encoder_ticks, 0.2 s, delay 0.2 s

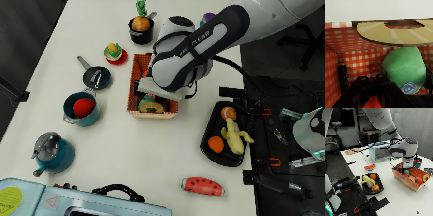R joints -12 28 5 -120 42 158 46, 628 -63 49, 28 25 -93, 96 -6 28, 52. Camera 551 312 748, 2 -46 -89, -100 -8 2
1910,2371,2102,683,2521,3847,2575,52

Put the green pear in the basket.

1910,2364,2102,675,2520,3845,2576,12
